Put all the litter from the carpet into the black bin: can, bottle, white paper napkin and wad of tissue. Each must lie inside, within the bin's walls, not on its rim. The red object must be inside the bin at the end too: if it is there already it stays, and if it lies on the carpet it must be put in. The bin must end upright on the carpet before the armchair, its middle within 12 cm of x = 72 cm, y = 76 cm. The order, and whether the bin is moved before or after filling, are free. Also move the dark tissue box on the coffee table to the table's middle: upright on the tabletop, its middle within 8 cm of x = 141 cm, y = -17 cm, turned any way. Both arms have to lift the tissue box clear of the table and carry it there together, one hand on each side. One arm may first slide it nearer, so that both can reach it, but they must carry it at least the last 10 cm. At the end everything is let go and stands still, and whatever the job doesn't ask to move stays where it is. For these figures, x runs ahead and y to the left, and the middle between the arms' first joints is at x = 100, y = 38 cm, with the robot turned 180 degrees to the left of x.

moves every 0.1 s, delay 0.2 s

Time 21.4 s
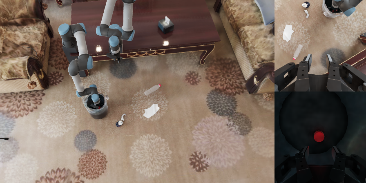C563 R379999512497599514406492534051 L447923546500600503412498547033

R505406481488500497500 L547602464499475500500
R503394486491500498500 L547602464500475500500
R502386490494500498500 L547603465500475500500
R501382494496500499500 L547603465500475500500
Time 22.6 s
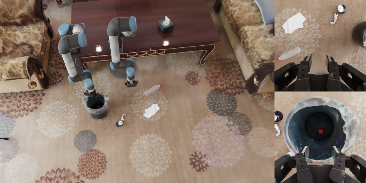C563 R377999507500600501406500535051 L479996518500600502401500486032

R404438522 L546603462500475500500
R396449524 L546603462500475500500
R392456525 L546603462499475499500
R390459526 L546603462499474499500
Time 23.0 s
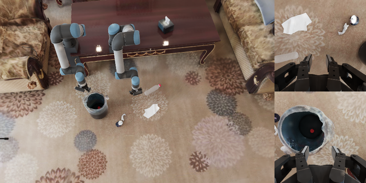C563 R358999512500600501406500535051 L490999508499600501406500466032

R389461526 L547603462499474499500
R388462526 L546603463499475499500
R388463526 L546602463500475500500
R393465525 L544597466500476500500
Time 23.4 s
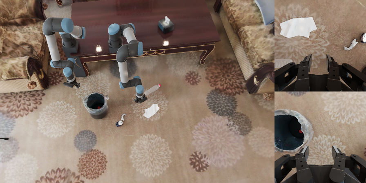C563 R332992518500600501406500535051 L501999498500600500415500447032

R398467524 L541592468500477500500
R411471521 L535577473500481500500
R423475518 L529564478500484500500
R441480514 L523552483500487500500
